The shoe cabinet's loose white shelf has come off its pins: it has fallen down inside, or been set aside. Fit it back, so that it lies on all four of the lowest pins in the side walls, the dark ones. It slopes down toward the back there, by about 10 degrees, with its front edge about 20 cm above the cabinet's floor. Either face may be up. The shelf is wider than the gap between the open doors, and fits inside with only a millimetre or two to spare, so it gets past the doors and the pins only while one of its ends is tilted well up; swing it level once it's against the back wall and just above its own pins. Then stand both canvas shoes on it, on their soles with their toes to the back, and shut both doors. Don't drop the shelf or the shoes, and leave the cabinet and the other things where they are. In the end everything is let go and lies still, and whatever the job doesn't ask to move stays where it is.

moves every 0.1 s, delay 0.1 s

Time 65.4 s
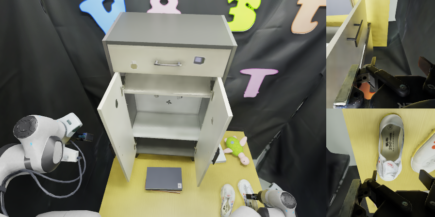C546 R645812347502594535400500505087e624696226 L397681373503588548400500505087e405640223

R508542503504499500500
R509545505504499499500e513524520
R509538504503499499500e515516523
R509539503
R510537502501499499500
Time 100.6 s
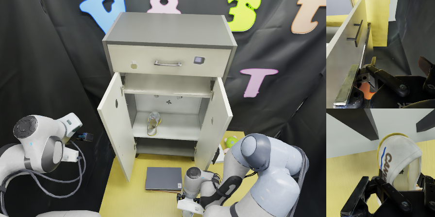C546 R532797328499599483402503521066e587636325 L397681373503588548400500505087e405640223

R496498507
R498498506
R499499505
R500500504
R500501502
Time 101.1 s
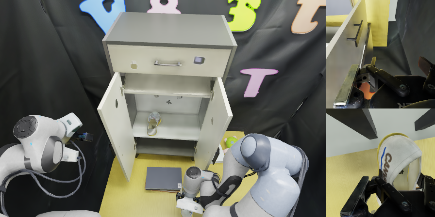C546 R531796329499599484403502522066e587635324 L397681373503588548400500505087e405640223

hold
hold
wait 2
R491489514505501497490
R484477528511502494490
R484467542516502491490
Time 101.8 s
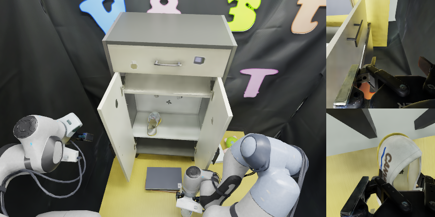C546 R530796331498599486403502523066e585634323 L397681373503588548400500505087e405640223

R491461548519502488490
R501458551520501486490
R507456552521501486490
R508453554521500489490
R505450555521499492490
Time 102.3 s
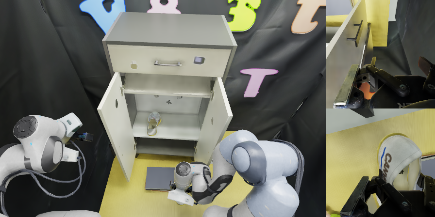C546 R523783348507599508403505526066e571623313 L397681373503588548400500505087e405640223

R504452551519498495490
R504454547517497497490
R503455544515496499490
R502454542513494501490
R500454540512493503490
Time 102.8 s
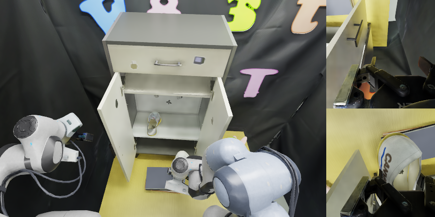C546 R520767365507596528403500524066e553615294 L397681373503588548400500505087e405640223

R497452539512492505490
R493454535511491506490
R491458531510491507490
R491463528508492507490
R492467527506493507490
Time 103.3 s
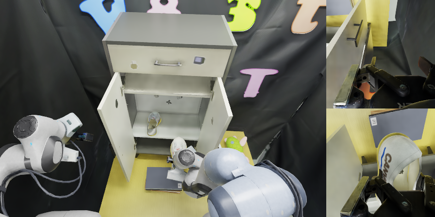C546 R516751378495591540402489514066e548613283 L397681373503588548400500505087e405640223

R494472527505494506490
R494475529504494506490
R495478531503495504490
R496482533502495503490
R497487536501495502490
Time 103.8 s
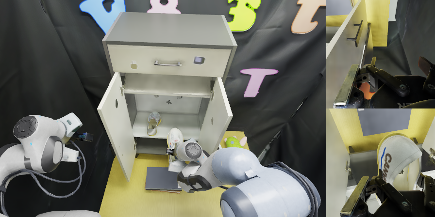C546 R512740387483587546403478506066e555613283 L397681373503588548400500505087e405640223

R499492537499496501490
R501498539498496500490
R502503541497497499490
R503507543496497497490
R505510545496498496490
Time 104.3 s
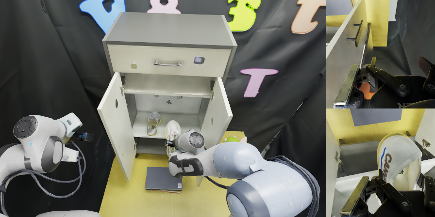C546 R510735397477586546404473502066e558613287 L397681373503588548400500505087e405640223

R507513551495499494490
R510516556495500493490
R510515547496500493490
R512520549495500492490
R515523549493501492490
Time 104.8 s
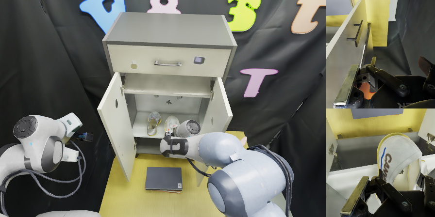C546 R509737411479589541403475504066e548616296 L397681373503588548400500505087e405640223

R514520541494500493490
R515521544494501493490
R514523546494501493490
R514525548493501494490
R515526551492502493490
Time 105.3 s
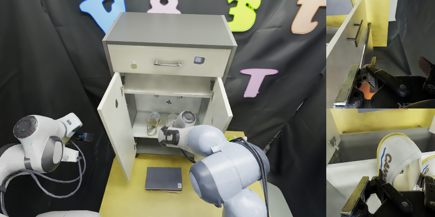C546 R512742422486592536402482507066e539621305 L397681373503588548400500505087e405640223

R515527552492503493490e465537545
R514528553492503493490e467541546
R514528553492503493490
R514526551493503494490
R513522542494502495490
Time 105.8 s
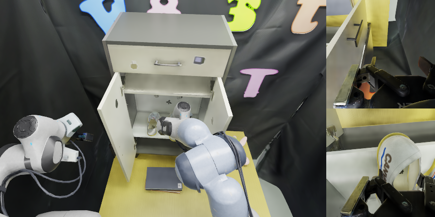C546 R514748437492596528401489511066e530630317 L397681373503588548400500505087e405640223

R512520536494502496490
R510518530493501497490
R508514523494501498490
R508514522494500499490
R507514520494500499490
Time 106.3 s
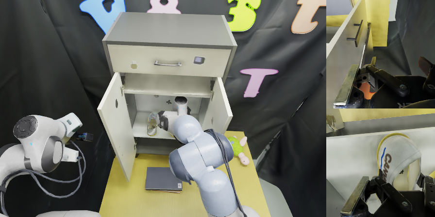C546 R516752446496598522401494513066e526639325 L397681373503588548400500505087e405640223

R507515519494500500490
R507513516495500500490
R506514516495500500490
R506514515495500500490
R505514515494500500490
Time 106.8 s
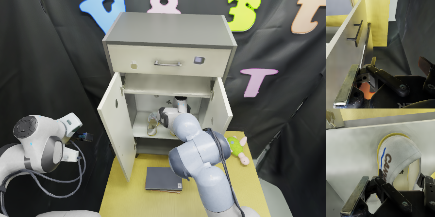C546 R516754450496598517401494513066e526643330 L397681373503588548400500505087e405640223

R506515516494500500490
R506514514495500500490
R506513512497500499490
R505512509
R504510506
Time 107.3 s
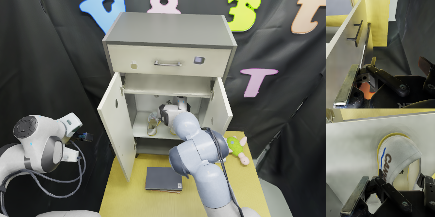C546 R517755452496599514401495513066e527646333 L397681373503588548400500505087e405640223

R504509505
R504509505
R505509505
R505508505
R504507504
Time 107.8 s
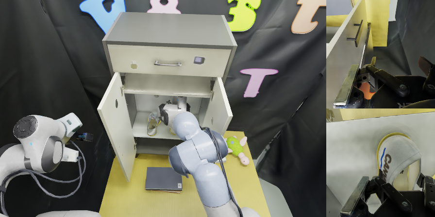C546 R517756453496599512401495514066e526648334 L397681373503588548400500505087e405640223

R504506503
R504505501
R504505500
R504505500
R503503501500500500522
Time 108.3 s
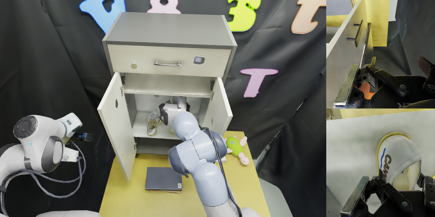C546 R517757454497599512401495514066e526649335 L397681373503588548400500505087e405640223

R502501501500500500522
R502501501500500500522
R502501500500499499516
R500496491503499499500
R498490482505499499500
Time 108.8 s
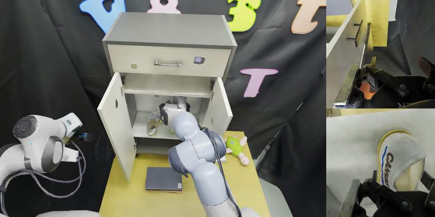C546 R517758455497599512401495514087e526650335 L397681373503588548400500505087e405640223

R497485470507499499500
R496482457508499500500
R495479445507499501500
R495477437506499501500
R495477432505499501500
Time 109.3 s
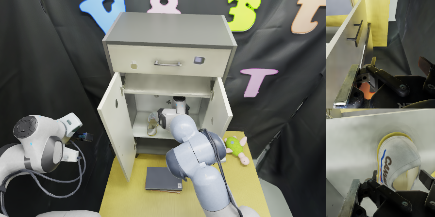C546 R517755452499597523401496514087e524644329 L397681373503588548400500505087e405640223

R495478430504499501500
R494478430502499502500
R492478430501499503500
R489475431500498504492
R486473431499498506492
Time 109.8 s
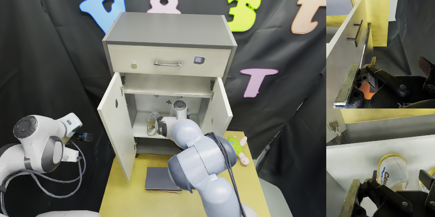C546 R515747438499595530401494514087e526632316 L397681373503588548400500505087e405640223

R486477438498498506492
R484476438497498507491
R483476438496497508491
R480474436495497508492
R483482444495497507500
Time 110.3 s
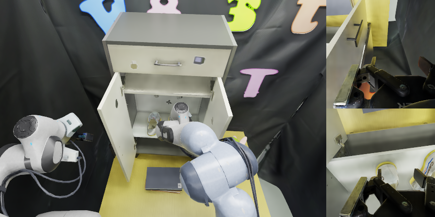C546 R511737425494595530402489514070e534622305 L397681373503588548400500505087e405640223

R483481441495497508491
R484481439495497508491
R483478435495497508491
R484483441496496507500
R484481439496496508492
